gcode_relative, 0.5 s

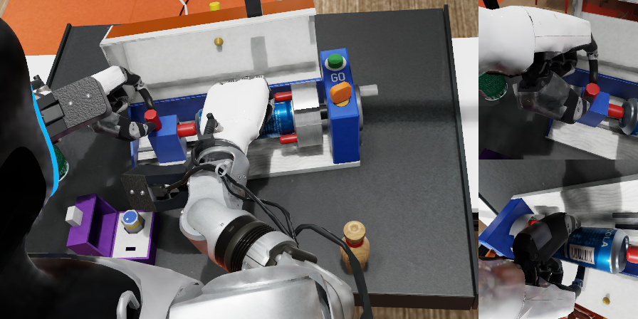R 408 -30 58, 46 -4 -89, 88 14 45, 52, tips 11 71 185, 0 138 184, -11 83 117, -28 85 117, -46 87 119. L 390 82 93, 13 -57 -81, -99 -12 -8, 17, tips 6 -86 182, -4 -121 179, -16 -83 118, -33 -83 117, -51 -87 118. Camera -117 -199 740, 55 19 -81, 11 -98 -16

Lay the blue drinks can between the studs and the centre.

T1 G91 G1 X0.0 Y0.0 Z0.0 A0.0 B0.0 C0.0 S3.5
T2 G91 G1 X1.2 Y-8.3 Z0.0 A0.0 B0.0 C0.2 S0.0
